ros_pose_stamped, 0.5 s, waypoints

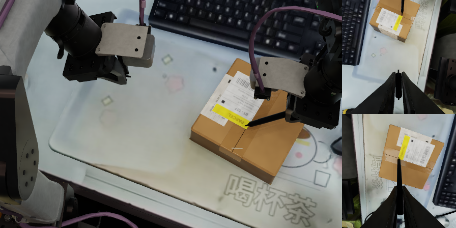R 286 -59 130, -7 23 -97, 99 12 -4, 9. L 247 212 154, 8 -46 -88, -98 -20 2, 13. Camera -107 -2 881, 40 15 -91, 34 -94 0
right_pose: {position: {x: 0.2856, y: -0.0592, z: 0.1298}, orientation: {x: -0.661, y: -0.741, z: -0.066, w: 0.103}}
right_gripper: {position: 0.0093}
left_pose: {position: {x: 0.2475, y: 0.2125, z: 0.1536}, orientation: {x: 0.754, y: -0.612, z: 0.181, w: 0.158}}
left_gripper: {position: 0.0125}

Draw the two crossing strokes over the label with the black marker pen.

right_pose: {position: {x: 0.2959, y: -0.0642, z: 0.1244}, orientation: {x: -0.671, y: -0.733, z: -0.057, w: 0.092}}
right_gripper: {position: 0.0000}
left_gripper: {position: 0.0000}
